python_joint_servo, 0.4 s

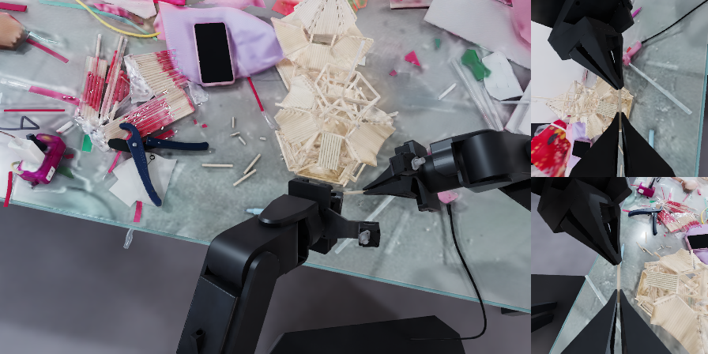R joints -42 7 55 -95 -44 29 66, 367 145 162, 9 71 -70, 99 1 14, 3. L joints 6 -45 -3 118 -4 -62 -6, 360 204 162, 52 -68 -52, -71 0 -71, 3. Camera 152 368 699, 42 -9 -90, -10 -99 5
right.servo_j([-0.737, 0.123, 0.954, -1.661, -0.762, 0.507, 1.151])
right.gripper.move(0.003)
left.servo_j([0.110, -0.786, -0.049, 2.064, -0.067, -1.076, -0.105])
left.gripper.move(0.003)

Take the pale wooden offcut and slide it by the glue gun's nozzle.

right.servo_j([-0.737, 0.122, 0.953, -1.658, -0.761, 0.512, 1.145])
right.gripper.move(0.000)
left.servo_j([0.112, -0.784, -0.047, 2.061, -0.066, -1.073, -0.097])
left.gripper.move(0.022)
